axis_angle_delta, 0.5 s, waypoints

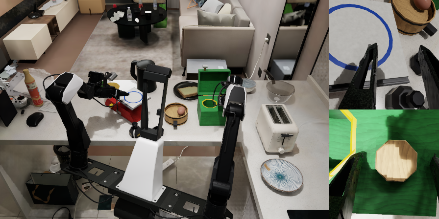R 536 -231 120, 57 24 -79, 39 -92 0, 60. L 312 250 211, 72 -57 -40, -48 -82 30, 35. Camera -623 -373 1003, 71 31 -63, 39 -92 -1

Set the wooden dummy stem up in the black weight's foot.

right position: 0.1 0.1 0.2; rotation: -0.17 -0.98 0.00 0.3; gripper: 1.9
left position: 1.5 -6.8 1.6; rotation: -0.75 -0.42 -0.52 12.6; gripper: 3.6
